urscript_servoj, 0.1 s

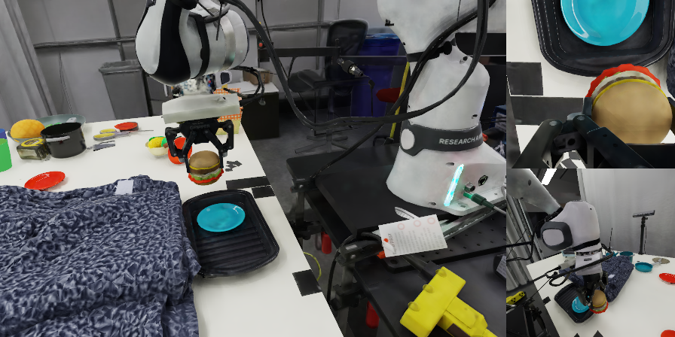R joints 40 29 -57 -143 50 150 31, 404 -190 86, -1 -3 -100, 100 -1 -1, 69. Camera 416 467 416, -16 -87 -46, -98 20 -5
servoj([0.6980, 0.5001, -0.9900, -2.5015, 0.8810, 2.6260, 0.5428])
rq_move(56)

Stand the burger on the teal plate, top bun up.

servoj([0.8716, 0.3990, -1.0506, -2.6146, 0.8627, 2.6774, 0.6375])
rq_move(170)
